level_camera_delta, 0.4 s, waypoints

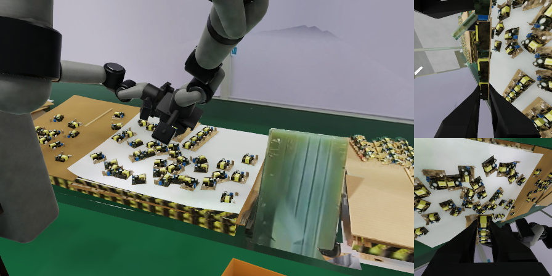R -91 389 744, -30 87 40, -88 -41 24, 23. L -67 393 867, 87 42 -25, -40 91 11, 16. Camera 522, 0 48 88, 100 0 0

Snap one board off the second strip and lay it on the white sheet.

R513481472497499498477 L499503503501499501484
